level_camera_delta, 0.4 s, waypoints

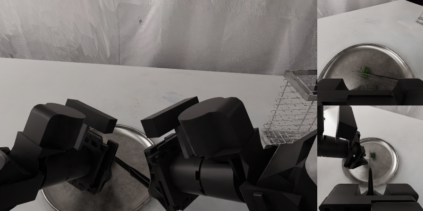R 28 383 242, -57 64 51, 71 8 70, 14. L -89 443 316, 40 60 69, 87 0 -50, 41. Camera 464, 5 62 78, 100 -8 0

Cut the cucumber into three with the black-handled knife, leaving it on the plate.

R495489506502501502486 L505499504501500499499
